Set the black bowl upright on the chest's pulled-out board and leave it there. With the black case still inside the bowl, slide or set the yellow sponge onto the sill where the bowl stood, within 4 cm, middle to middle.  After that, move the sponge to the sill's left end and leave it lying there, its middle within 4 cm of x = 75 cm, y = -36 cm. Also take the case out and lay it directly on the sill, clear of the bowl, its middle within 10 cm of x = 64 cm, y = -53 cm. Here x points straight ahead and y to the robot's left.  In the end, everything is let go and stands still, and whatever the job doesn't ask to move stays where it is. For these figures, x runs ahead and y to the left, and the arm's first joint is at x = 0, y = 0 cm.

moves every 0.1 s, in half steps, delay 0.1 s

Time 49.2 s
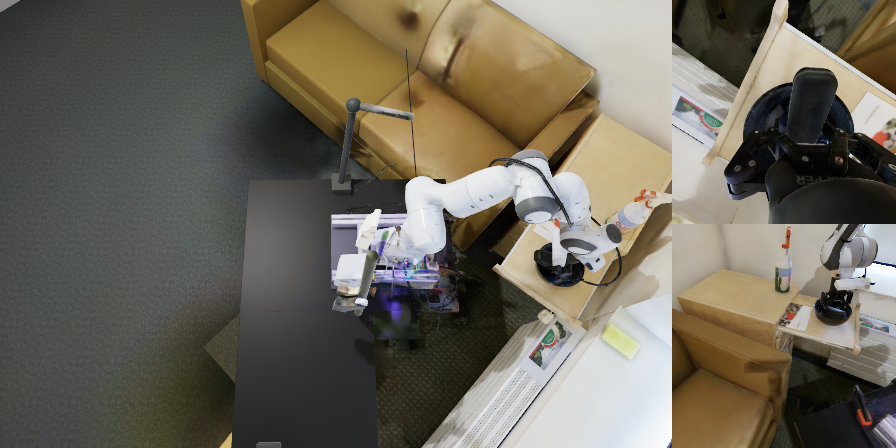C568 R717934378485599502518501598076e642788392

R508504505503502494500
R508504505503502494500
R508504505503502494500
R508504505503502494500
R508504505503502494500
R508504503501502494500
R504504502
hold
R496502502
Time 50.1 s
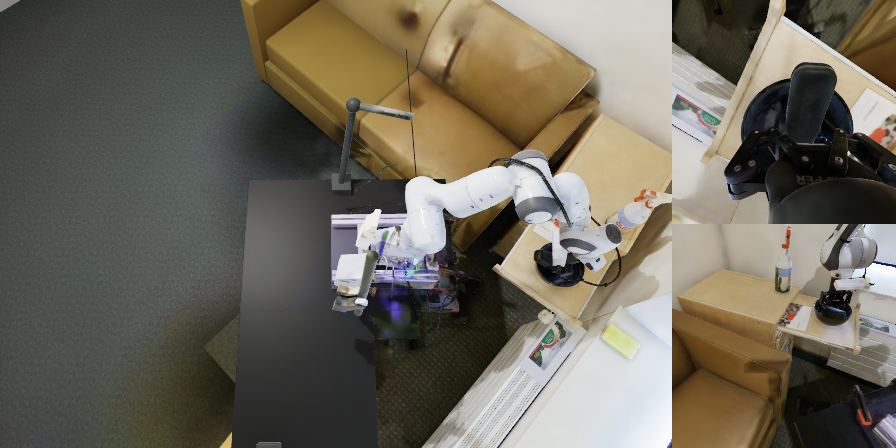C568 R719934378487599502518500598076e642788392

R496502502
R496500502
R496500502
R496500502
R496500502
R496500502
R496500502
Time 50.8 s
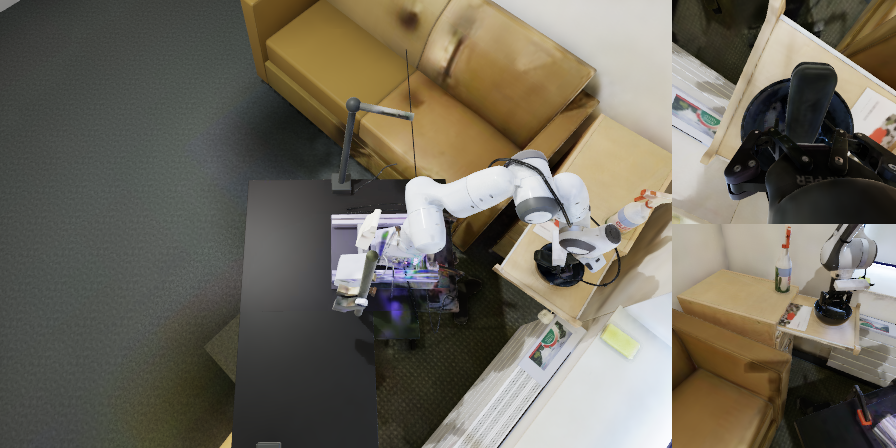C568 R719935378488599502518500598076e642788392

R496498502
hold
hold
R500496502
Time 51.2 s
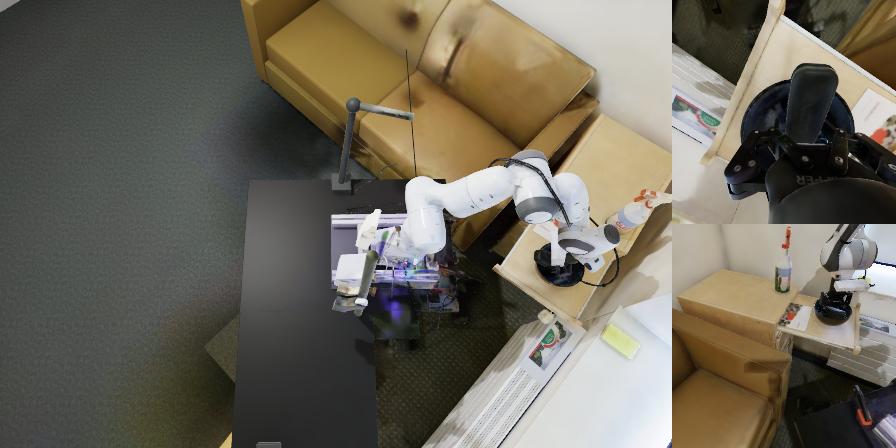C568 R718935378488599502519500598076e642788392

R500496502
R500496502500500500460
R500496502500500500460
R500496502500500500460
R500496502500500500460
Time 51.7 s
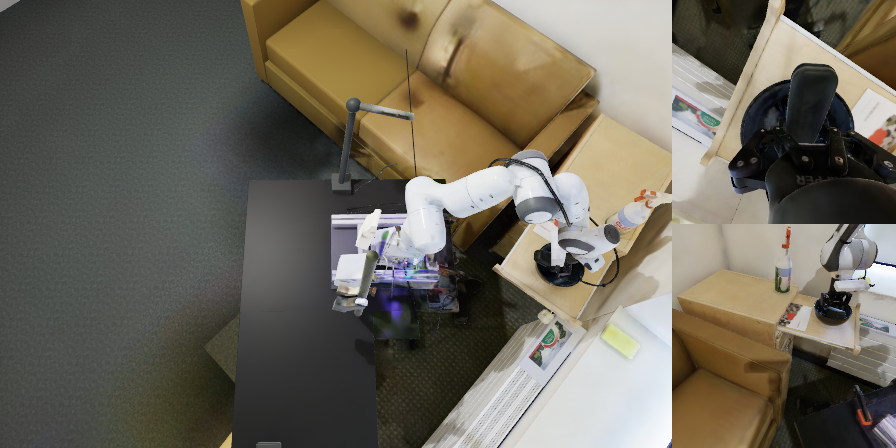C568 R718935379488599502519500598059e642788392

R498496500500500500460
R498498500500500500460
R498498500500500500460
R498498500500500500460
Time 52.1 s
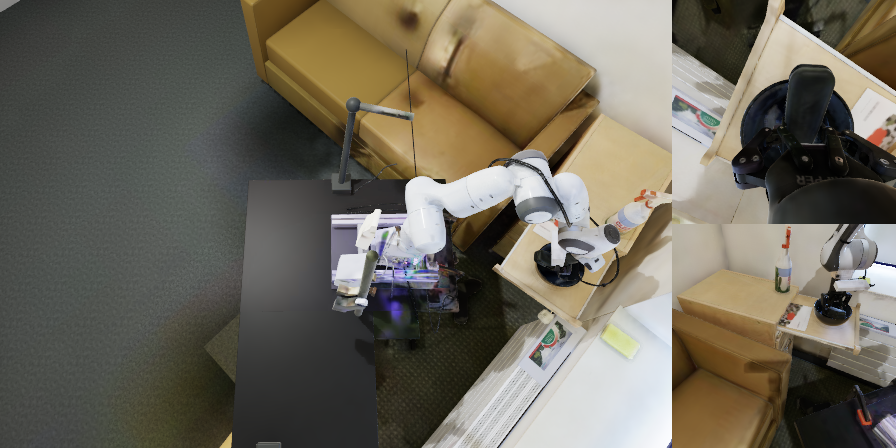C568 R718935379488599502519500598053e642788392

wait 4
R496466502500500498490
R494436501498502496490
R492394501497504492490
R488362501495506489490
R486344482493510489490
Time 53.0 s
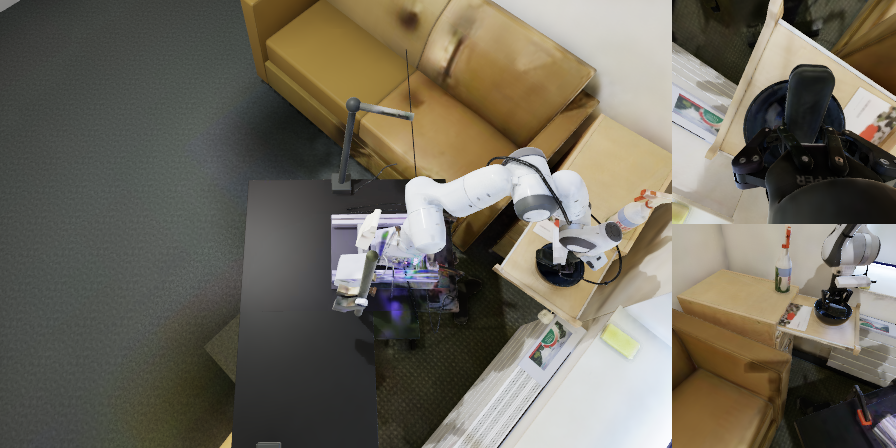C568 R719928379491600503519499598053e638784392

R482338464493512489490
R486376412491514489490
R491416366491516489490
R499462329491516491490
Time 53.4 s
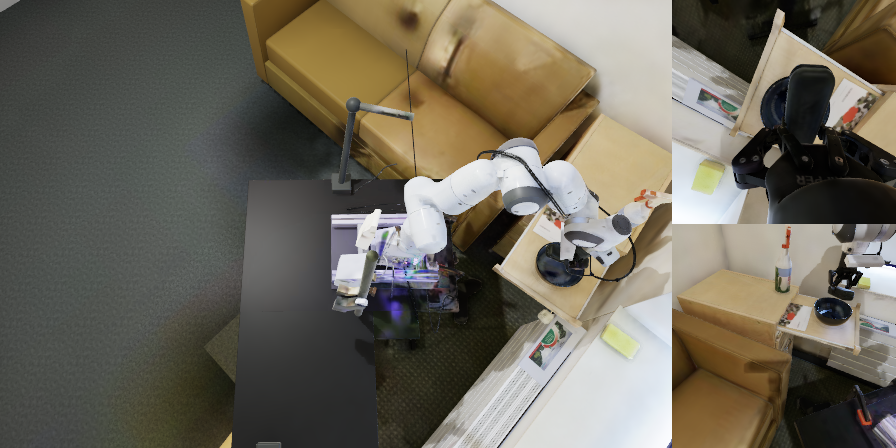C568 R720908374500600501523499597053e628773391

R511492310491512489490
R524508303489510489490
R536514307491508487490
R547518312491508487490
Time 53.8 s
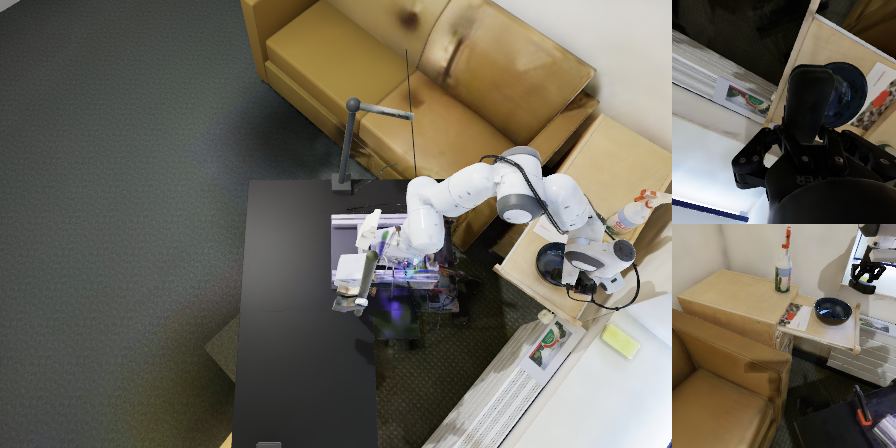C568 R719904344507600497531500595053e626772382

R557518313492508485490
R561520312494508485490
R563522310494508485490
R563522310494508485490
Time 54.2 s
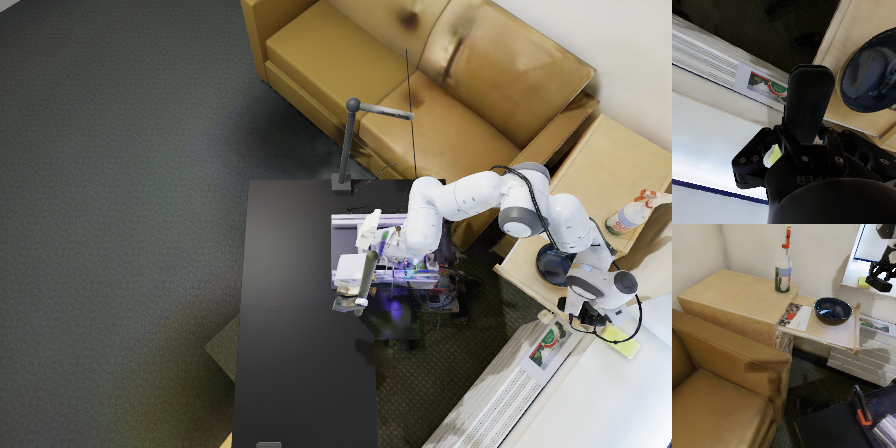C568 R722905320513599494535501593053e630776374

R566524308494508485490
R567524310494508485490
R568524308496508483490
R568526308496508483490
